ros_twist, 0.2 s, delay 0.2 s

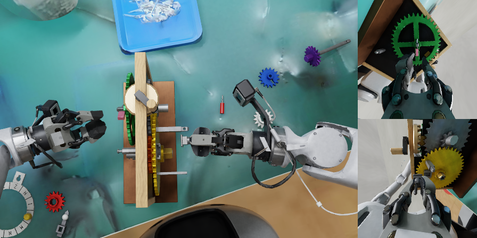R 310 -51 213, 38 92 -5, 2 -6 -100, 15. L 421 130 150, 6 -97 -22, 69 -12 72, 17. Camera 233 5 946, 17 -5 -98, -30 -96 0

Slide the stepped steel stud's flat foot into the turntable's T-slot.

right_twist: {linear: {x: -0.007, y: 0.050, z: -0.001}, angular: {x: 0.07, y: 0.00, z: -0.05}}
right_gripper: {position: 0.000}
left_twist: {linear: {x: 0.000, y: 0.000, z: 0.000}, angular: {x: 0.00, y: 0.00, z: 0.00}}
left_gripper: {position: 0.017}
